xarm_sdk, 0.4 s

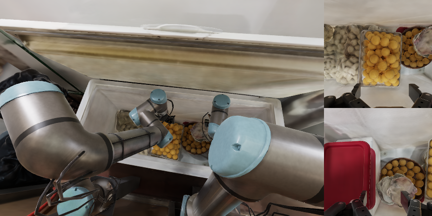R 442 -289 537, -15 -18 -97, 3 98 -18, 64. L 426 45 557, -15 -3 -99, -2 -100 3, 88. Camera 182 -47 1456, 36 12 -92, 15 -99 -7
right.set_servo_cartesian([442.5, -289.1, 536.8, -169.2, -8.1, 176.7])
right.set_gripper_position(622)
left.set_servo_cartesian([426.3, 45.4, 557.1, 178.0, 8.6, -1.5])
left.set_gripper_position(849)

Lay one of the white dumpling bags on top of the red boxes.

right.set_servo_cartesian([446.4, -264.1, 512.2, -166.8, -8.6, 176.4])
right.set_gripper_position(623)
left.set_servo_cartesian([426.9, 81.6, 558.9, 179.0, 8.2, -1.3])
left.set_gripper_position(848)
